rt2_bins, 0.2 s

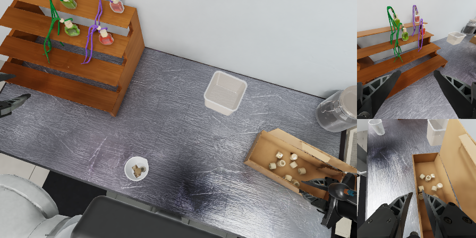R 253 -336 96, 19 53 -82, 95 -30 2, 29. L 260 508 184, 73 -39 -56, -49 -87 -3, 82. Camera 117 -11 821, 29 9 -95, 31 -95 0

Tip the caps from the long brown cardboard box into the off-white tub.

0 129 129 125 125 130 135 169 128 128 128 128 128 128 0
